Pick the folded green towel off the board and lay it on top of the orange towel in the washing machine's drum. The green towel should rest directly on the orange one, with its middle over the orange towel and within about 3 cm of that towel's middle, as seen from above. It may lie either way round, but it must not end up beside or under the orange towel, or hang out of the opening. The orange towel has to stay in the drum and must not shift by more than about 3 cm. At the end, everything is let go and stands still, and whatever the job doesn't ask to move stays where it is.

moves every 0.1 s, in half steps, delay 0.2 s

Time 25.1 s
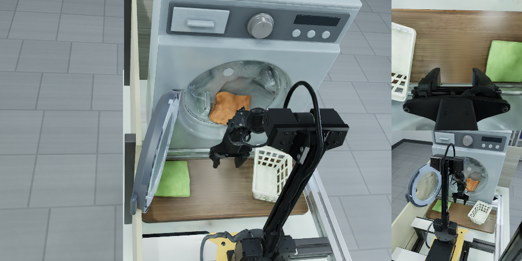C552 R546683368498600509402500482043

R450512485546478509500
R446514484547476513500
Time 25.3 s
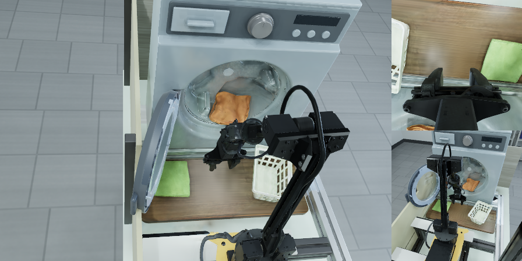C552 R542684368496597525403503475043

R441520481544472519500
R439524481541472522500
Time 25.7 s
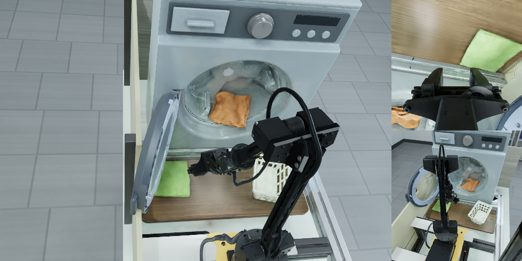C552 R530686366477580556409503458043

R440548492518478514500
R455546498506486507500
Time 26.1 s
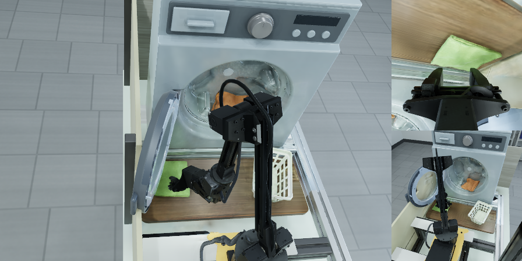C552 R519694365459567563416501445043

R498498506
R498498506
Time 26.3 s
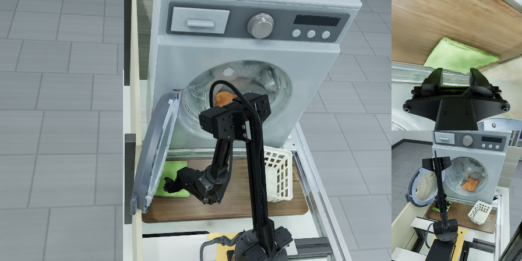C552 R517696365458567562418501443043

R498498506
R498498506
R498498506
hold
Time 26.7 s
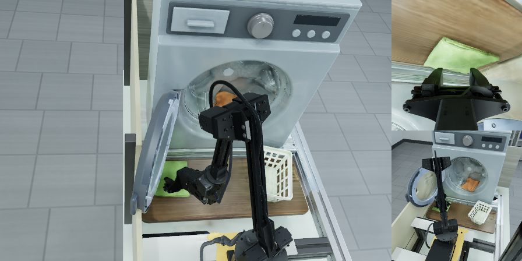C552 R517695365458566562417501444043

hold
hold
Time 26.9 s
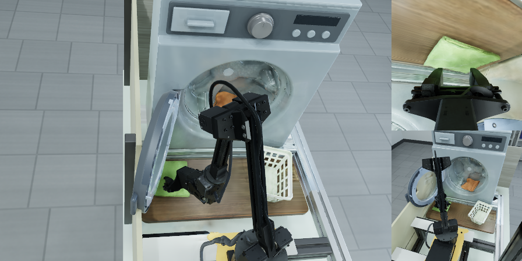C552 R517695365458566563417501444043

hold
R493508512
R485518526
R483526525
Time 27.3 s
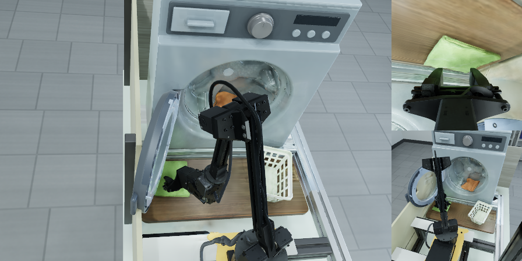C552 R516695366458565563417501444043

R488532519
R496528509
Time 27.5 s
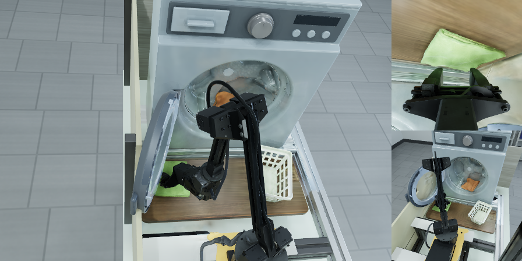C552 R514697370457564564417501444043

R499522506
R501512503498500499460
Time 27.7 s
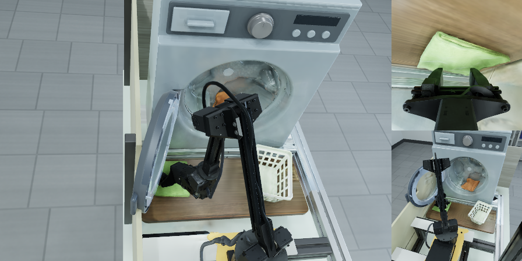C552 R513700371458565563417501444043

R501508498498500499460
R504508495496500498471
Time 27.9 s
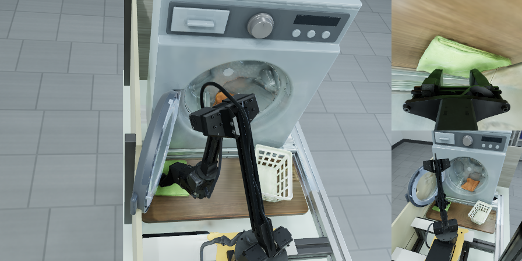C552 R512700372457563564417500444029

R505508493496500498490
R505508493496500498490
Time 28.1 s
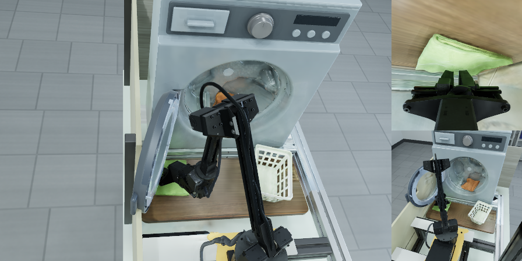C552 R512700372457563564417500444011

R505510493496500498490
R504508495
R503506497
R503504497
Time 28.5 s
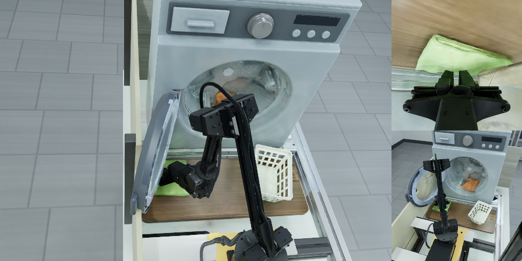C552 R512700372457563564417500444011

R503504497
R501504498
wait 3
R501494498519492502490
R502488496539486506490
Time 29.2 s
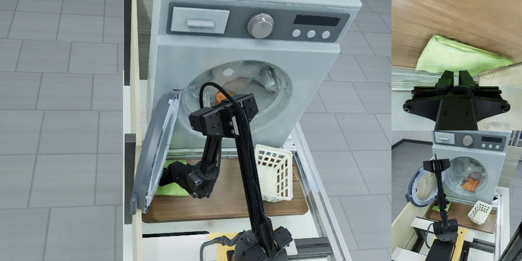C552 R512700372457563564417500444011

R517472490523494501490
R531456487503504497490
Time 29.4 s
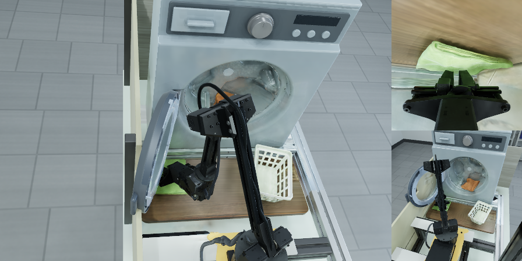C552 R512699372452552570420506441011

R550426484500510496490
R554398490508512497490
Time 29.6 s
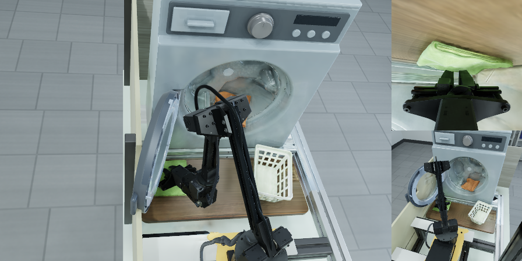C552 R516698369455556569419507442011

R561388493510516496490
R566390493510520496490
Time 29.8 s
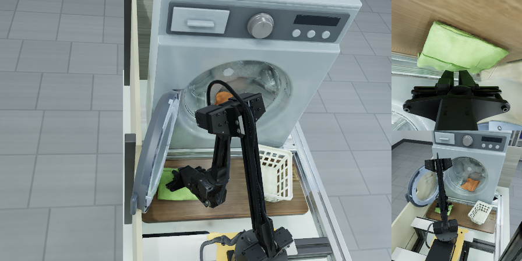C552 R522690367459558571417509445011

R572390504512526497490
R574390514512530497490
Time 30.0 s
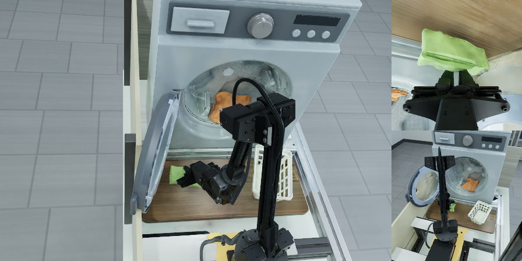C552 R528682366465559573414512450011

R579400538514536497490
R582410557514538497490
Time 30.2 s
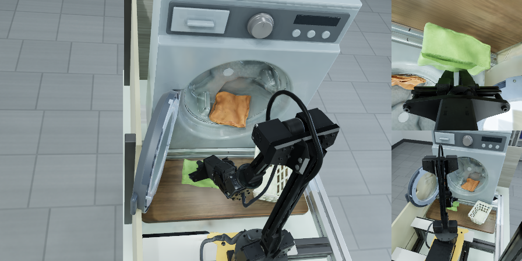C552 R535674366474561575411514458011

R564438564512530497490
R547458563514520497490
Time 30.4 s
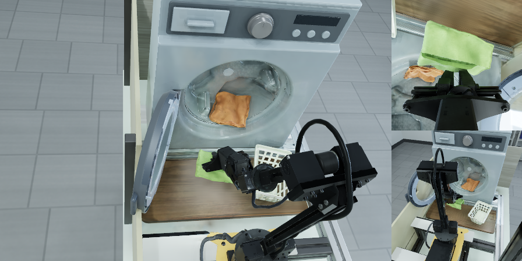C552 R543668370486562577406516469011

R523478538509510499490
R511484515506504501490
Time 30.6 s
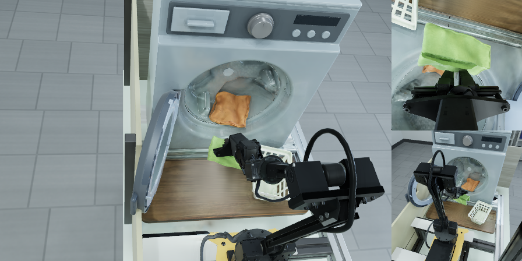C552 R548664376492558581405519477011

R499484506506500501490
R499484506507500499490
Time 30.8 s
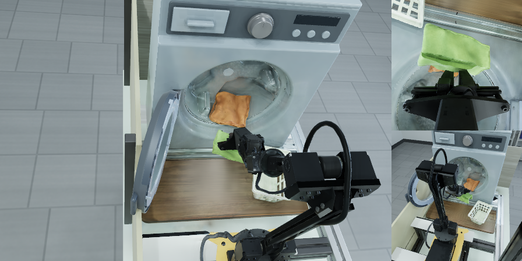C552 R549664377493559581404519478011

R499482506506500501490
R498484506506500501490
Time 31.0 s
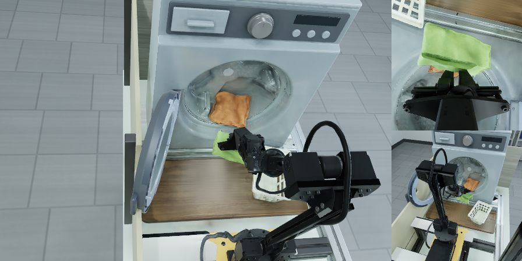C552 R549664377494559581404519478011

R498488504506500501490
R499490502
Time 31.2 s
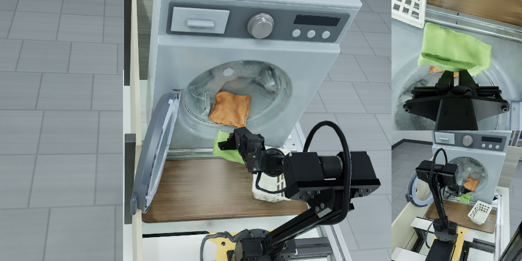C552 R549664377494559581404520478011

R499494502
R501496503
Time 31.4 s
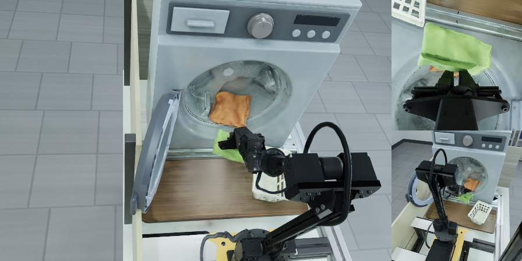C552 R549663377494558581404519479011

hold
hold
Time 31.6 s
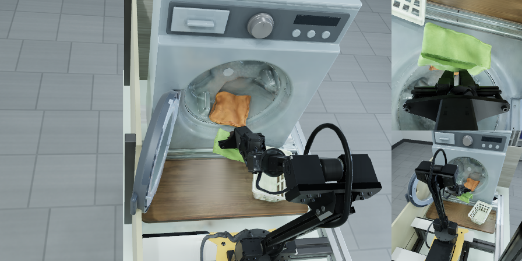C552 R549663377494558581404520479011

R501502522
R504502547500502500490
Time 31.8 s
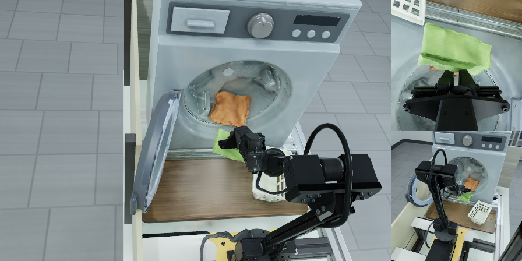C552 R549663377494558581404520479011

R507506566498504499490
R508510573497506501490
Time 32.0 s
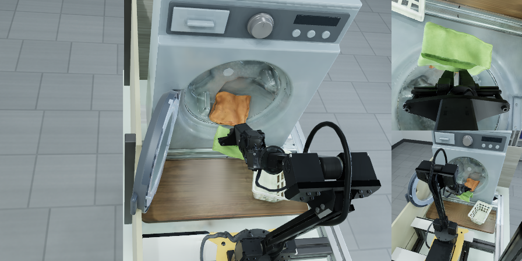C552 R549662382494556582404520479011

R509510580499506502490
R509516580
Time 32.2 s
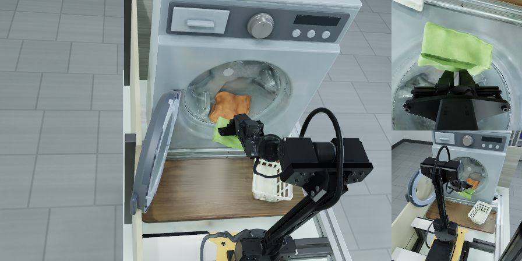C552 R550661390495555583404520481011

R508514573496504500490
R507514566496504500490
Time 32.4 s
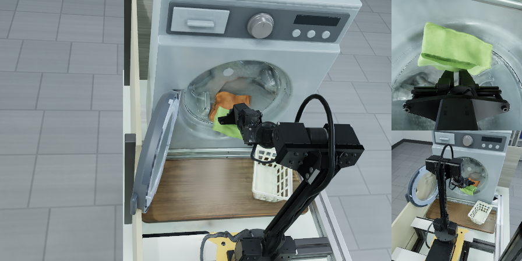C552 R550662398496555583404520482011

R505512554
R506514542
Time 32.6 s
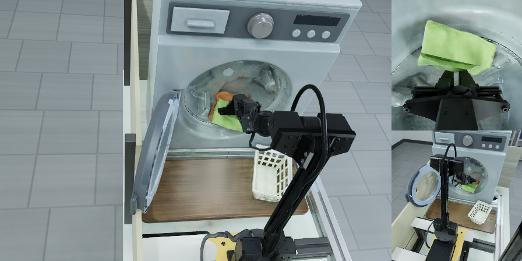C552 R550663405496556583404520482011

R506510522
R504508506
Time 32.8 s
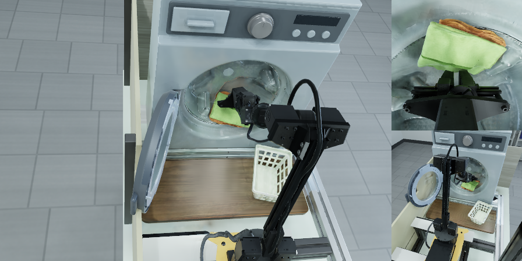C552 R551663409497556583404520483011

R503508499
R503506499
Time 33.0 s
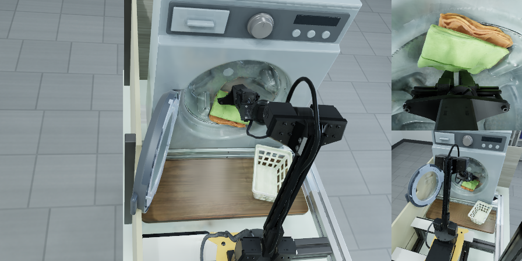C552 R551663410497556583404520483011

R503506499
R503506499
R503506499
R503504499
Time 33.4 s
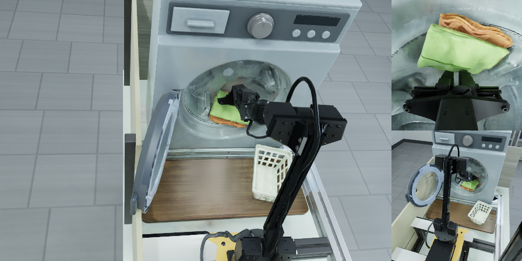C552 R551664410497556583404520483011

hold
hold
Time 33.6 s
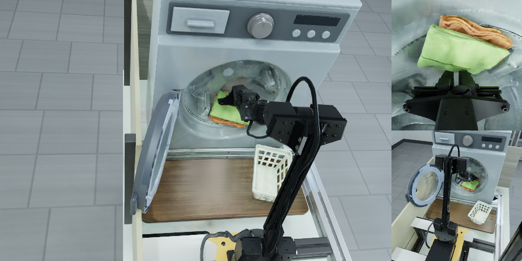C552 R551664410497556582403520483011

hold
R498500499500502500518
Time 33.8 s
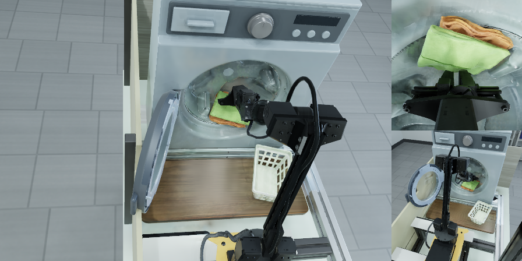C552 R551664410497556582403520483011

R500502500500502500518
R500500500500500500514
hold
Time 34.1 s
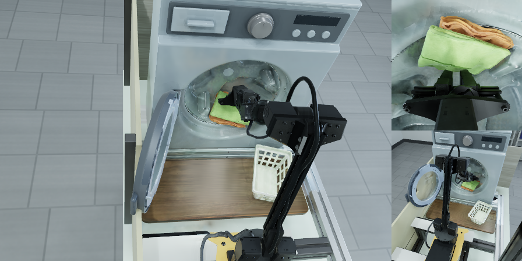C552 R551664410498556582403519484026

hold
hold
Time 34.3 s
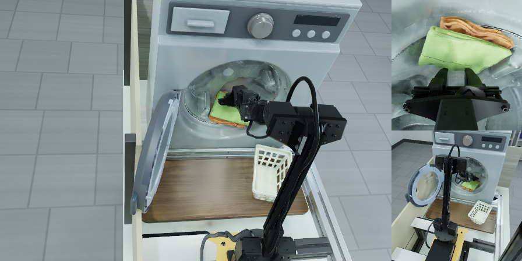C552 R551664410498557582403520484027

hold
R497482497500500500522
R499464493500500500522
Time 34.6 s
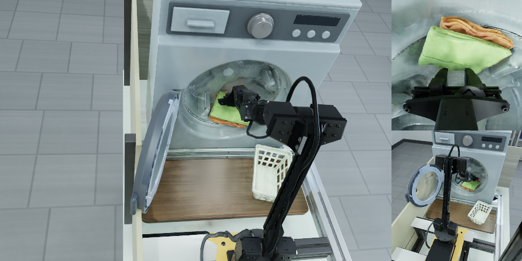C552 R551664410498557582403520484027

R493450465502502505513
R486442440506504511500
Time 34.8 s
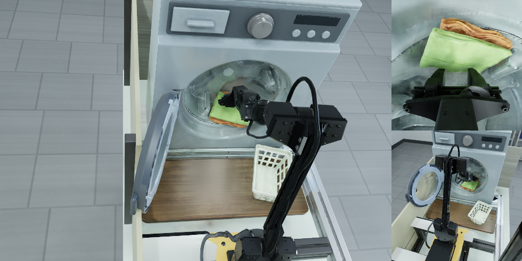C552 R551663409498558581403519484048

R477462412504502517500
R464480400505498519500
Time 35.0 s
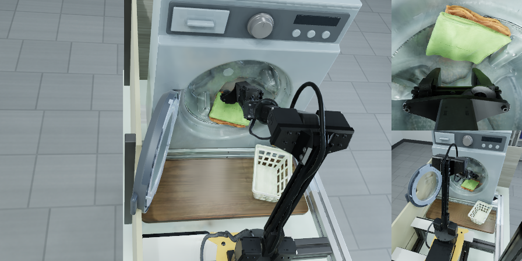C552 R551656405498556583403517486049

R458494395506492518500
R452498397506488518500
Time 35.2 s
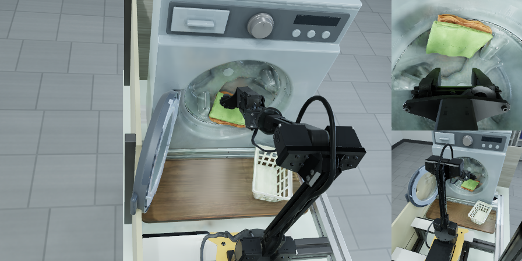C552 R548655395494556583402510486049

R458502410507484509500
R461504423507480503500
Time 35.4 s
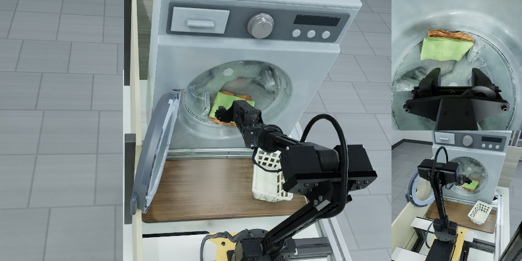C552 R544655385488554583401504484049

R478502456504488502500
R492498483
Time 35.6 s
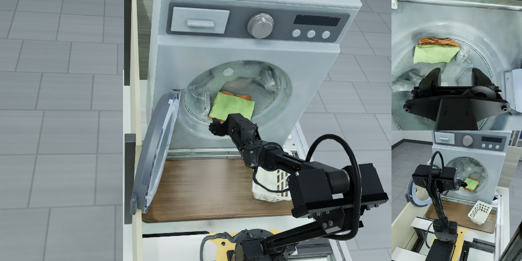C552 R540656377482552583403503477049

hold
hold
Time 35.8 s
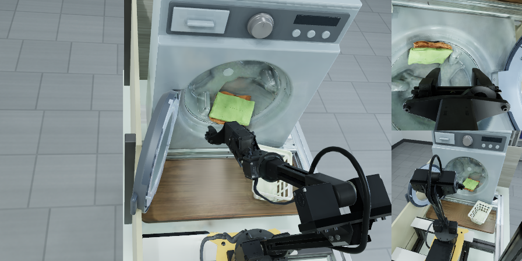C552 R539656375481552583403503475049

hold
hold
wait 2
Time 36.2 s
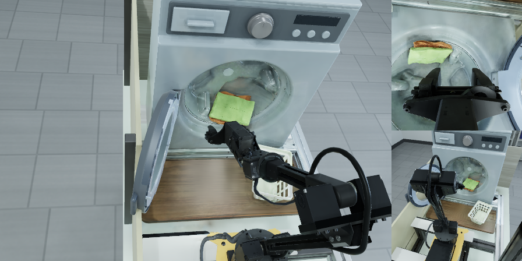C552 R539656375480552583403503475049

hold
hold
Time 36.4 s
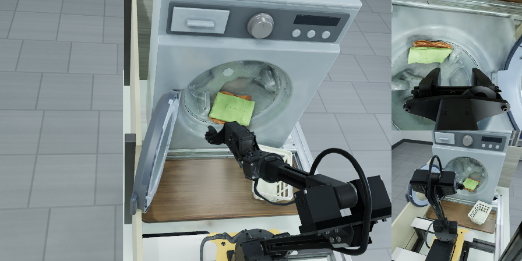C552 R539655375480551583403503475049

hold
hold
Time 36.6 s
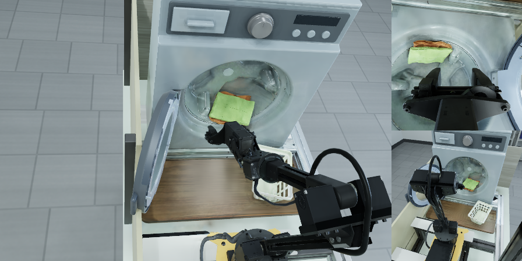C552 R539655375480551584403503475049

hold
hold
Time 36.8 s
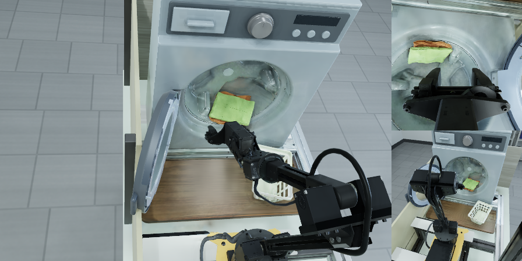C552 R539655375480551584403503475049

hold
hold
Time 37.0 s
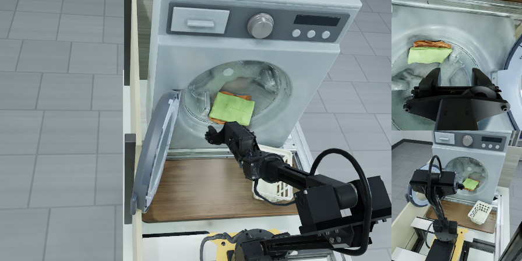C552 R539655375480551584403503475049

done
